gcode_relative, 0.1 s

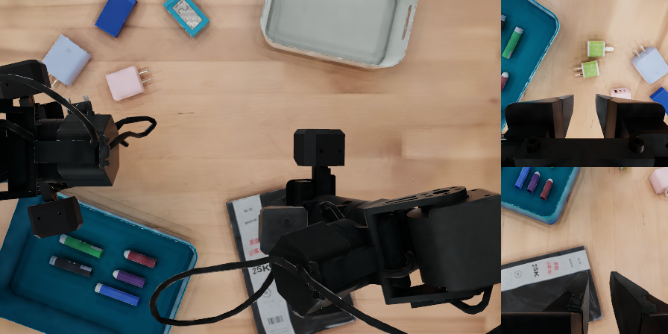R -76 -42 211, 1 49 -87, 100 -2 1, 16. L -2 217 153, 0 -2 -100, 98 21 0, 23. Camera 4 -3 858, -4 -1 -100, -1 -100 1

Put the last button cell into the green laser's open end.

M2
